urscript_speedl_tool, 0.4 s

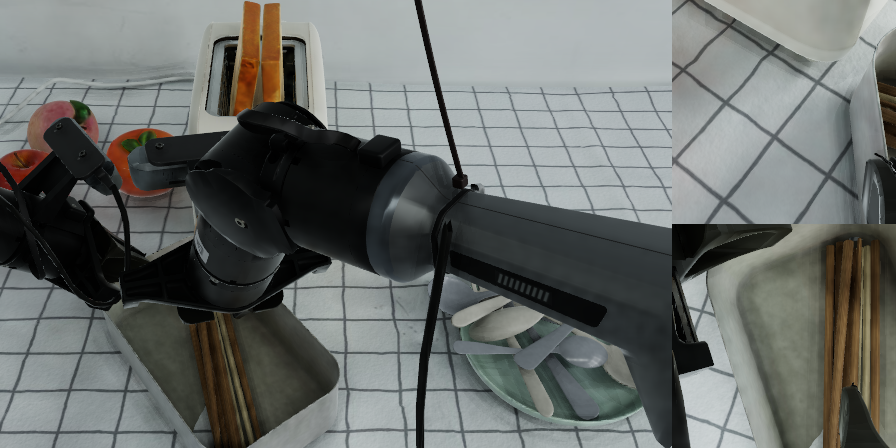R -84 424 363, -24 90 37, 93 11 35, 22. L -173 464 438, 53 74 41, 62 -1 -78, 2. Camera 520, 2 68 73, 100 -2 0

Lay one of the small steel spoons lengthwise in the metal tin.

speedl(in_tool([-0.084, 0.215, -0.053, 0.29, 0.07, -1.19]), a=5) # right
rq_move(195) # right
speedl(in_tool([0.000, 0.000, 0.000, 0.00, 0.00, 0.00]), a=5) # left
rq_move(255) # left
